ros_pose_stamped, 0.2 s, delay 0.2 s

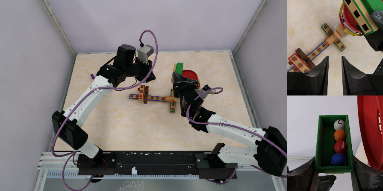R 330 -100 278, 100 -2 -5, -5 -7 -100, 52. L 337 14 288, 44 -74 -51, -72 -63 29, 22. Camera -157 25 959, 50 4 -87, 1 -100 -4
right_pose: {position: {x: 0.3297, y: -0.0999, z: 0.2784}, orientation: {x: -0.526, y: 0.497, z: -0.510, w: 0.464}}
right_gripper: {position: 0.0519}
left_pose: {position: {x: 0.3365, y: 0.0141, z: 0.2876}, orientation: {x: 0.819, y: -0.292, z: 0.382, w: 0.314}}
left_gripper: {position: 0.0217}

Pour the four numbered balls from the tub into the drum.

right_pose: {position: {x: 0.3308, y: -0.1112, z: 0.3007}, orientation: {x: -0.432, y: 0.548, z: -0.482, w: 0.530}}
right_gripper: {position: 0.0382}
left_pose: {position: {x: 0.3364, y: 0.0141, z: 0.2876}, orientation: {x: 0.819, y: -0.292, z: 0.382, w: 0.314}}
left_gripper: {position: 0.0221}
